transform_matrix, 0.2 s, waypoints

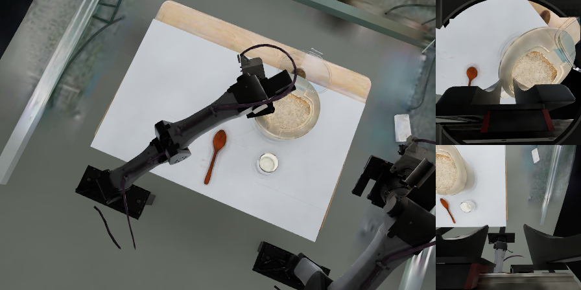R 273 -356 310, 47 0 -88, 1 -100 0, 87. L 394 -19 155, 34 0 -94, 53 -82 19, 28. Camera 67 -14 1227, 16 6 -98, 39 -92 1
right matrix: 0.884 0.011 0.467 0.273 0.011 -1.000 0.002 -0.356 0.467 0.003 -0.884 0.310; gripper: 0.087
left matrix: 0.774 0.532 0.343 0.394 0.566 -0.824 0.002 -0.019 0.284 0.193 -0.939 0.155; gripper: 0.028

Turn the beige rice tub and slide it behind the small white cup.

right matrix: 0.884 0.011 0.468 0.273 0.011 -1.000 0.002 -0.356 0.468 0.003 -0.884 0.310
left matrix: 0.799 0.532 0.281 0.368 0.578 -0.809 -0.110 -0.065 0.169 0.250 -0.953 0.150; gripper: 0.000
